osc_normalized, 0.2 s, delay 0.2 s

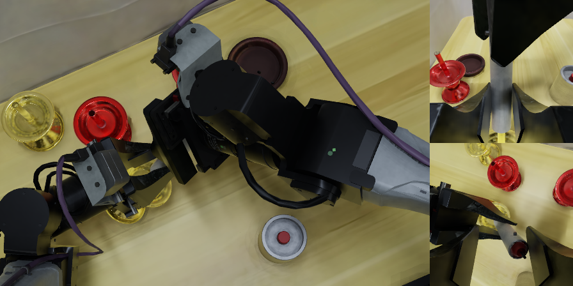R 314 -8 211, 60 49 -63, 40 -87 -29, 60. L 303 2 141, 9 -99 6, -100 -9 1, 24. Camera 117 23 958, 22 -9 -97, -38 -92 0

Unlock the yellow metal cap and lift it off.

[-0.013, 0.015, -0.027, 0.043, 0.016, 0.037, -0.37, -0.005, 0.028, -0.014, 0.000, 0.000, 0.000, 0.59]
